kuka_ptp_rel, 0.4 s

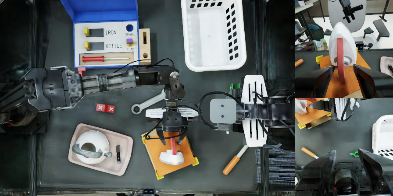R joints 1 -28 19 -1 84 2, -6 -206 279, 1 24 -97, 100 1 1, 44. L joints 11 45 -28 -65 90 110, -106 -71 146, -91 -3 -40, -1 100 -5, 36. Camera 0 -2 857, 4 1 -100, 0 -100 -1

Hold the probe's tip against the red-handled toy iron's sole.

R: GRIP(44.0)
L: PTP_REL {A1 4.20, A2 0.03, A3 -4.17, A4 1.56, A5 5.14, A6 -2.55}
L: GRIP(36.1)
